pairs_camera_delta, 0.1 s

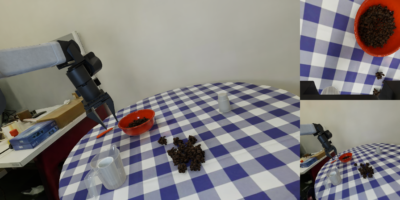R -128 72 573, 43 81 41, 82 -54 20, 39. Camera 339, -30 -90 -31

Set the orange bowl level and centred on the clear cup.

position x=+7 y=-17 z=+27 rotation rx=-2.7 ry=-12.4 rz=-9.9 grip=-1
